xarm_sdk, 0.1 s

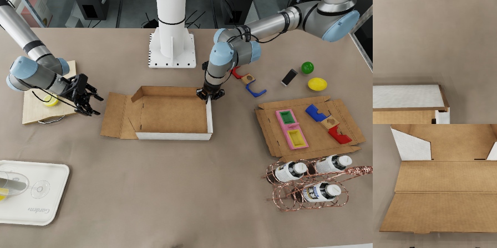R 385 -343 33, 4 54 -84, 100 -6 0, 75. L 371 167 35, 0 1 -100, 5 100 1, 10. Camera 855 -9 799, -43 7 -90, 6 100 5
right.set_servo_cartesian([384.8, -343.2, 32.8, 179.7, -32.6, 86.5])
right.set_gripper_position(729)
left.set_servo_cartesian([370.9, 166.9, 35.5, 179.7, -0.2, 177.3])
left.set_gripper_position(94)

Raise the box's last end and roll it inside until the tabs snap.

right.set_servo_cartesian([385.1, -323.3, 15.2, 180.1, -32.5, 86.3])
right.set_gripper_position(724)
left.set_servo_cartesian([370.9, 166.8, 35.5, 179.6, -0.2, 177.3])
left.set_gripper_position(0)
